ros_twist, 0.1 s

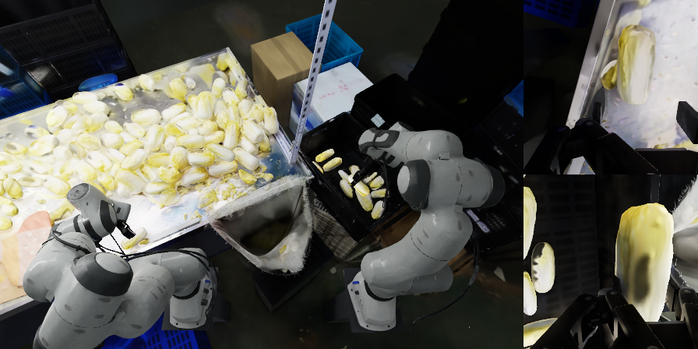R 445 -356 75, -20 33 -92, -50 77 39, 43. L 201 624 128, -1 -2 -100, 72 69 -2, 74. Camera -174 44 1228, 50 3 -87, 1 -100 -3

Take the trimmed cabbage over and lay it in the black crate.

right_twist: {linear: {x: -0.005, y: -0.022, z: -0.007}, angular: {x: -0.02, y: -0.01, z: 0.06}}
right_gripper: {position: 0.003}
left_twist: {linear: {x: -0.005, y: 0.025, z: -0.003}, angular: {x: 0.02, y: -0.01, z: -0.01}}
left_gripper: {position: 0.074}
